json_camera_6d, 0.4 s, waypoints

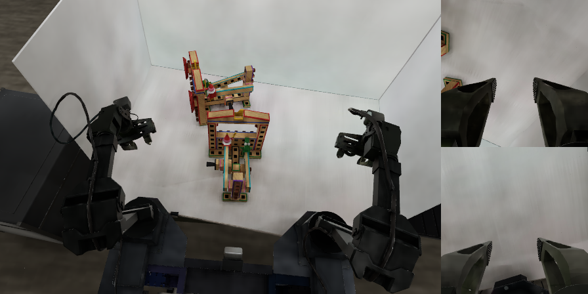R 413 37 841, 6 34 94, 92 35 -19, 55. L -265 -9 887, 10 36 93, -95 32 -2, 41. Camera 996, 1 -50 -87
{"right": {"position": [0.413, 0.037, 0.841], "rotation": [0.391, -0.874, 0.288, 0.918, 0.350, -0.185], "gripper": 0.055}, "left": {"position": [-0.265, -0.009, 0.887], "rotation": [0.304, 0.875, -0.375, -0.947, 0.320, -0.023], "gripper": 0.041}}

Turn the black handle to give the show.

{"right": {"position": [0.413, 0.037, 0.841], "rotation": [0.393, -0.873, 0.288, 0.917, 0.351, -0.187], "gripper": 0.056}, "left": {"position": [-0.282, -0.016, 0.878], "rotation": [0.270, 0.903, -0.335, -0.962, 0.266, -0.058], "gripper": 0.042}}
